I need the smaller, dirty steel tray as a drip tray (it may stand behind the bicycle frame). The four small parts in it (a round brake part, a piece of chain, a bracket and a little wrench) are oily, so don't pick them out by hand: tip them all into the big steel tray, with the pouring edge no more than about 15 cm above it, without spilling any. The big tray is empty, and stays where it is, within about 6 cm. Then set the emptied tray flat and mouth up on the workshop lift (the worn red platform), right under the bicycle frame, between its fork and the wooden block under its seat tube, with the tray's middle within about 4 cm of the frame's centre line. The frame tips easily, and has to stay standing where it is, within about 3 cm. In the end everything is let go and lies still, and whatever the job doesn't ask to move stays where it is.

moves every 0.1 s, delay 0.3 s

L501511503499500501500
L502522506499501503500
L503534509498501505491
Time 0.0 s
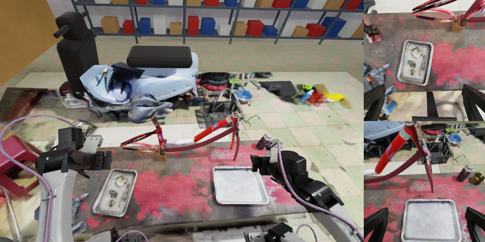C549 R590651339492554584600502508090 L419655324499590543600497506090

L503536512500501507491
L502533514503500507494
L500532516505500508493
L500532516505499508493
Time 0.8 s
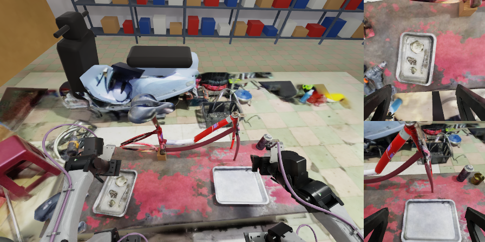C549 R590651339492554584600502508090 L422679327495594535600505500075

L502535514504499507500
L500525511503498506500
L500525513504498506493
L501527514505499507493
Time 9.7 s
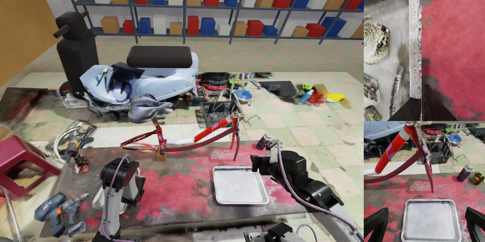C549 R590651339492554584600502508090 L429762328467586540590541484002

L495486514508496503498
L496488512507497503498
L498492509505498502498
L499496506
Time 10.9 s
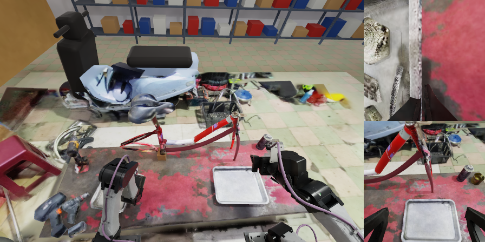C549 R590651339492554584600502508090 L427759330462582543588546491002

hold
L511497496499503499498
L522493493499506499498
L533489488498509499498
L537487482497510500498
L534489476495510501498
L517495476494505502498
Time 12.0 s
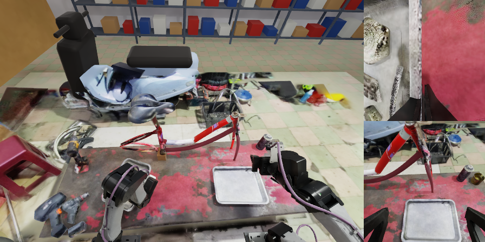C549 R590651339492554584600502508090 L446752329474582552587543476002

L518494477495508502498
L517494475494508503498
L522493472494510503498
L516496476494508503498
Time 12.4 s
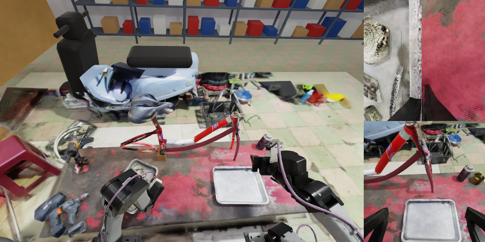C549 R590651339492554584600502508090 L456749324481582554585542467002

L517495479495509502498
L519495480494510502498
L526492478494513501498
L522494483495511501498
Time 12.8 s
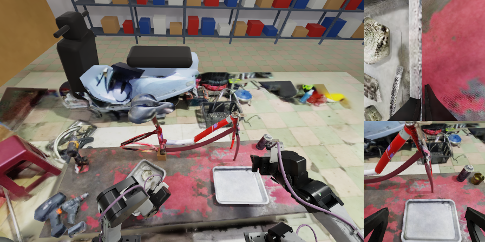C549 R590651339492554584600502508090 L466745319489583555581540457002

L526494485495511500498
L529495484494513500498
L532495482493515500498
L539494482494518499498
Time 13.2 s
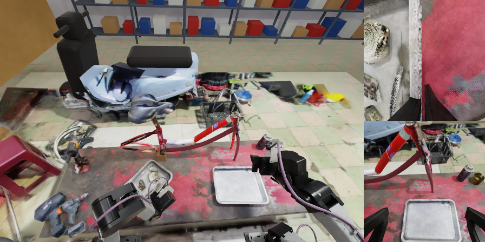C549 R590651339492554584600502508090 L474741315496582556576539448002

L543494484494519498498
L543494486494519498498
L545495488494519499498
L546497489494519499498
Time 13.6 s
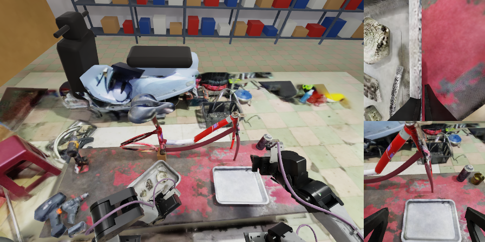C549 R590651339492554584600502508090 L484738312505583556569537438002

L548499490495520499498
L534504491495516501498
L534508490494516502498
L537508491494517501498
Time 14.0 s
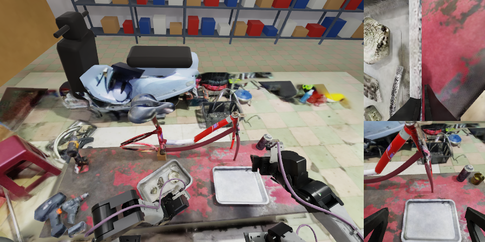C549 R590651339492554584600502508090 L498734311518582554560534428002

L547506491494519500498
L540504491495517499498
L543503491495517498498
L544504491495518499498
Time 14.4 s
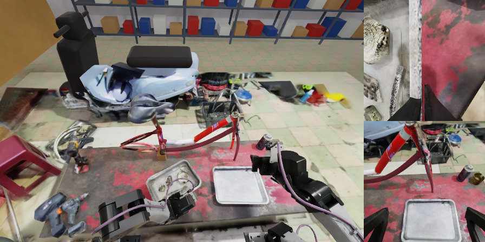C549 R590651339492554584600502508090 L508734311523583551551534421002

L551505491494519499498
L542503490495517498498
L544501488494518497498
L545501487494518497498
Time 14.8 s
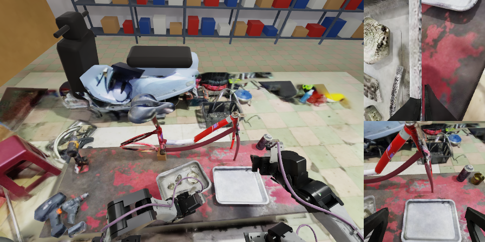C549 R590651339492554584600502508090 L519734311530583547541533415002

L553501488494520497498
L545500488494517496498
L546498486494518496498
L547497485493519496498
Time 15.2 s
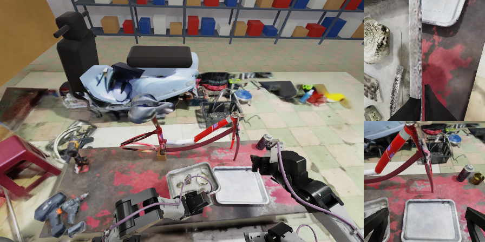C549 R590651339492554584600502508090 L530734310536584541531531410002

L554497485493520495498
L545497485493518495498
L546494482493519494498
L548493481492520494498
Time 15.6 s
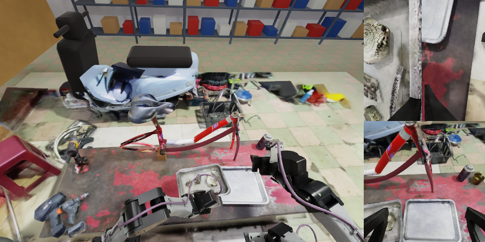C549 R590651339492554584600502508090 L541733310541584535521529407002

L556492481491521493498
L547492483492518493498
L547488481491520492498
L548486481490521492498
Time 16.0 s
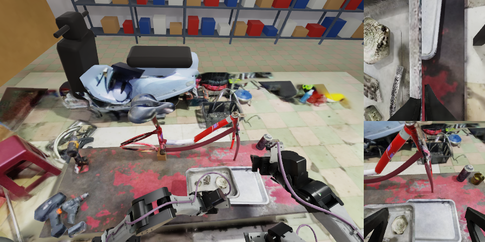C549 R590651339492554584600502508090 L552733308546584528511526404002

L555484482489523491498
L558481482488525489498
L557477481486527488498
L547478481487524489498
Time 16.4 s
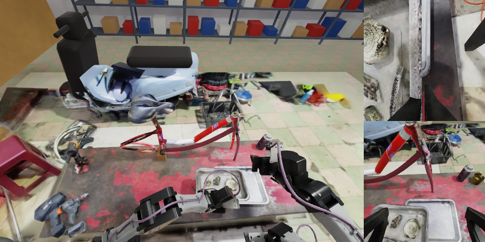C549 R590651339492554584600502508090 L563731307551584519500522402002

L542479479485523488498
L538481479483522488498
L537484479481520486498
L535485478480519484498
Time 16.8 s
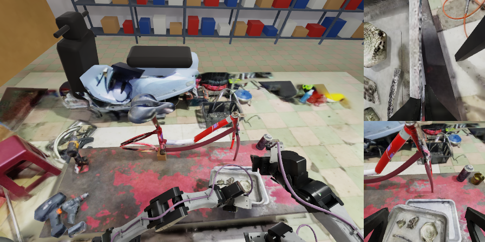C549 R590651339492554584600502508090 L578728305557582505486516402002

L530485476480517483498
L529483475480516482498
L530480476480515479498
L532477479481514476498
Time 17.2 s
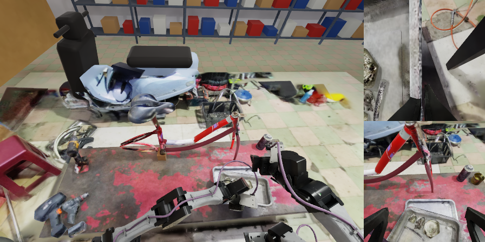C549 R590651339492554584600502508090 L587728302562578490478506403002

L534473483482512473498
L534470488483511471498
L532466493484510470498
L529463498484509469498
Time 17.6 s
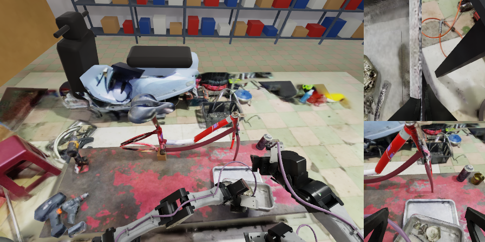C549 R590651339492554584600502508090 L591733298565572478475493403002

L524458502485508469498
L519456504486508469498
L513455505486509470498
L508457504486510471498
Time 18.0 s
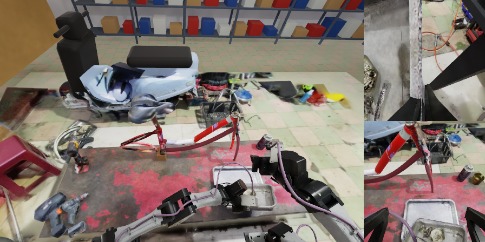C549 R590651339492554584600502508090 L596735298575561473479483404002

L503458504486511473498
L499459503487512474498
L495458503488513474498
L493456504489513473498
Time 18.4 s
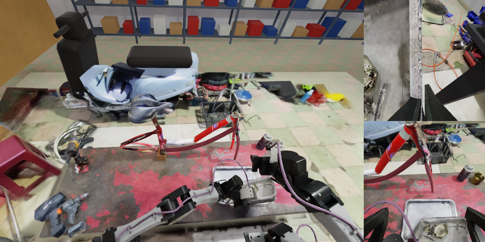C549 R590651339492554584600502508090 L600730304585546473484475405002

L490454505490514473498
L487454505490514473498
L481451508489515472498
L475447511489516471498
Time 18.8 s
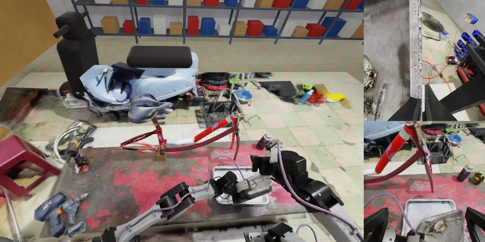C549 R590651339492554584600502508090 L599726310591531473486463408002

L470444513490517471498
L466441514492517472498
L472448503498516476498
L480455491505516480498
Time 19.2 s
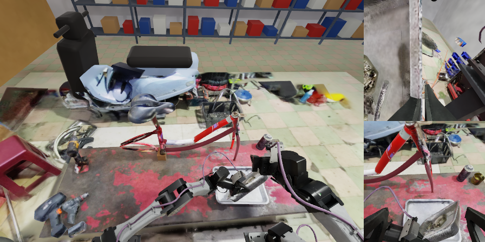C549 R590651339492554584600502508090 L596720318596512474483449416002

L487463482509516483498
L489474480510515488498
L491483481508515492498
L491491482507514495498
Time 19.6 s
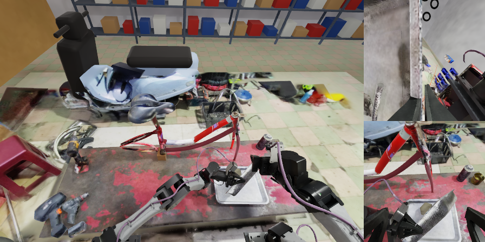C549 R590651339492554584600502508090 L591711327596495474476443421002

L492495483506513497498
L493502484504511499498
L495509486502509501498
L497511490500506503498
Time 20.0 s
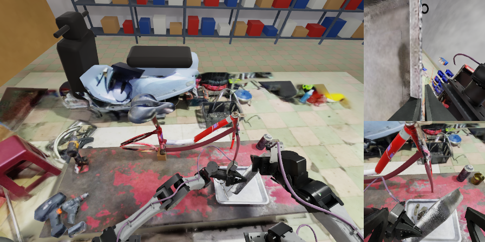C549 R590651339492554584600502508090 L590704325594488468467450420002

L498511494500504503498
L499510497499502503498
L500509499
L500508500
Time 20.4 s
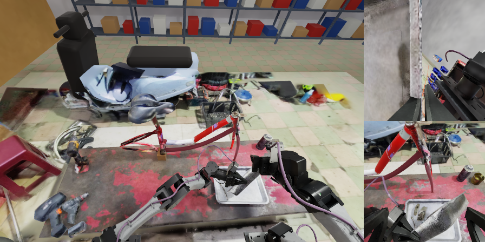C549 R590651339492554584600502508090 L589702321591487461460454421002

L501506501
L501504502
L501504502
L500503501
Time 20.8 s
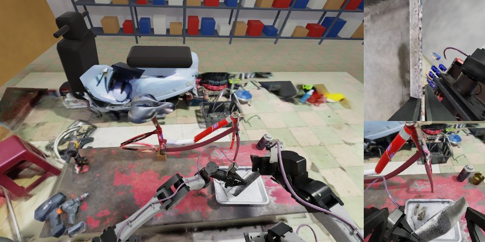C549 R590651339492554584600502508090 L589704320591488459459454422002

L500502501
hold
hold
L502500495503498502498
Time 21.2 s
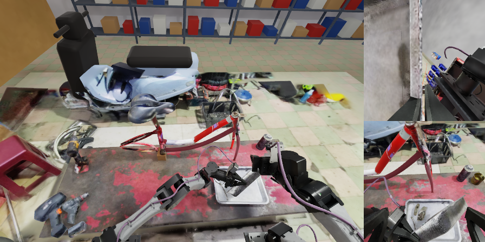C549 R590651339492554584600502508090 L589704320591489459459452422002

L503499489505496504498
L502492481510494508498
L504470473516492509498
L503446470522492507498
L501432472527491504498
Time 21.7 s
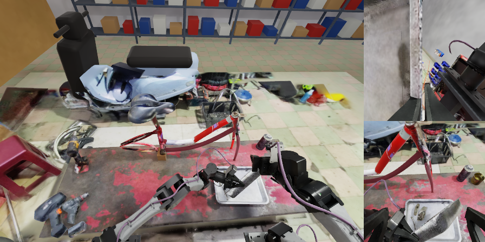C549 R590651339492554584600502508090 L588713320592495462465450421002

L493441482527490505498
L486463490524488509498
L479489499521487513498
L475507504518486516498
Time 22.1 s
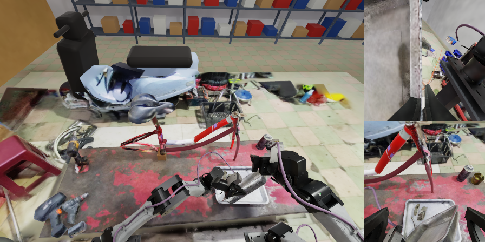C549 R590651339492554584600502508090 L587708309594514470478457412002

L473516513516486518498
L473516519515487517498
L481501518512491511498
L484498520510493509498
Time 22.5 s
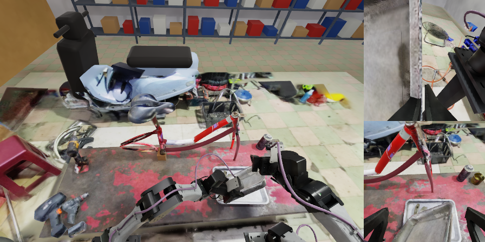C549 R590651339492554584600502508090 L581708307593533485495473404002

L486498522509493508498
L486501526509493508498
L485506531508493508498
L486510534507493509498
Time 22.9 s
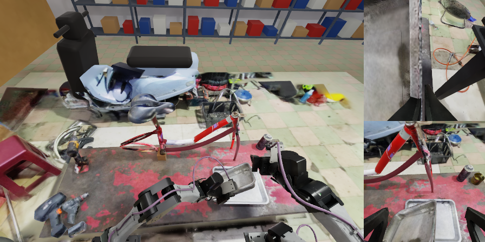C549 R590651339492554584600502508090 L573720311586551498508482402002

L487516535506492510498
L493511526505494507498
L493516526504495507498
L491521527503496508498
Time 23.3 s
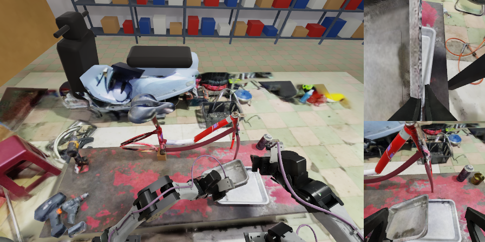C549 R590651339492554584600502508090 L568725319579561507516490402002

L491524534504495508498
L492516528503495506498
L489515530503495506498
L489514532503496507498
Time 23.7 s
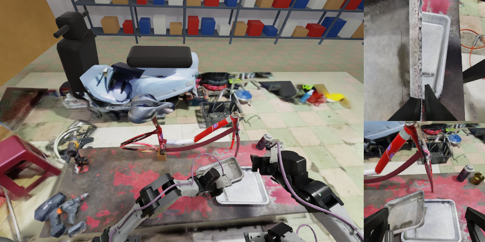C549 R590651339492554584600502508090 L565732326573567513521496402002

L491514535504496506498
L488516539504496507498
L483519540504495508498
L484516534503496508498
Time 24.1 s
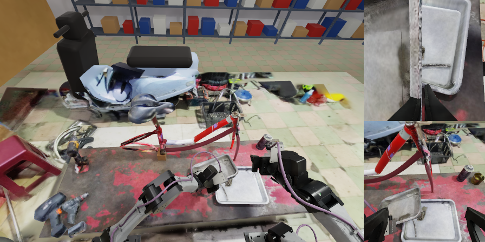C549 R590651339492554584600502508090 L561740334566573518526500403002

L483515534504497508498
L483515535504497508498
L488510528503498506498
L485511530504498506498
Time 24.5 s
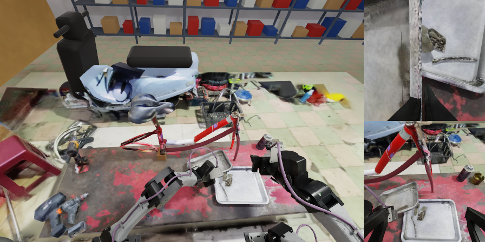C549 R590651339492554584600502508090 L555746345559577524530506405002

L482513532504498508498
L480516535505498509498
L478517537505498509498
L475518534505498510498
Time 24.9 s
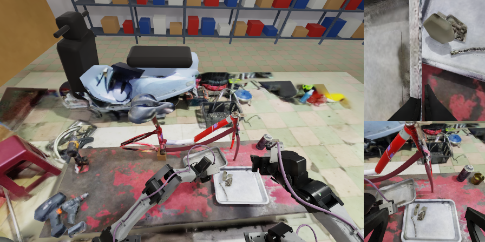C549 R590651339492554584600502508090 L551751354553580528531512406002

L475518532505498510498
L477517529506499510498
L479516527506499510498
L480514525506500509498
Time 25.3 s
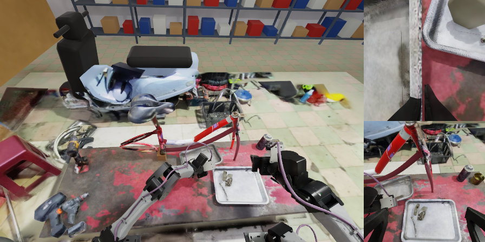C549 R590651339492554584600502508090 L544757364546582533531520407002

L481512523505500509498
L486507517504499506498
L488507516504499506498
L490507513503499505498
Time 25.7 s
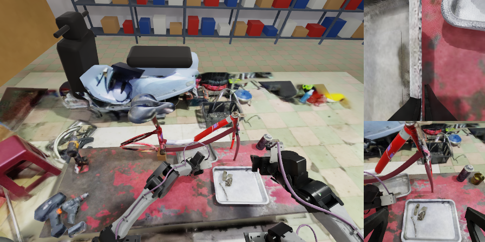C549 R590651339492554584600502508090 L538764371538584537528528408002

L493506512503499504498
L493507510502498504498
L493507509502498503498
L494506509502498503498
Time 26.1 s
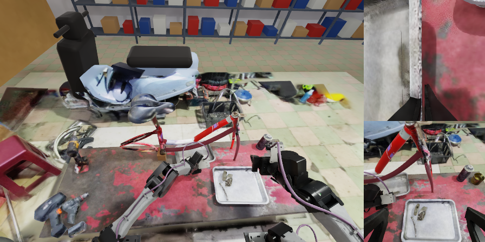C549 R590651339492554584600502508090 L535767375534585540525533409002

L494505508502498502498
L495504509502497502498
L496504509502497501498
L497504508501497501498
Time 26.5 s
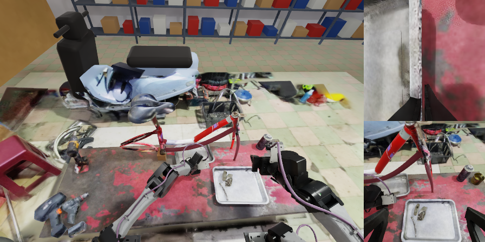C549 R590651339492554584600502508090 L533771375531586541523535409002

L498502506
L498500505
L498500504
L498500503
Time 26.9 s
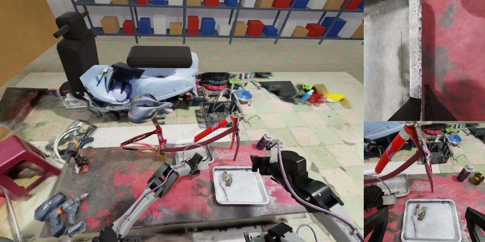C549 R590651339492554584600502508090 L533772376529585543522538410002

L498500503
L497500503
L497500502
L497500502
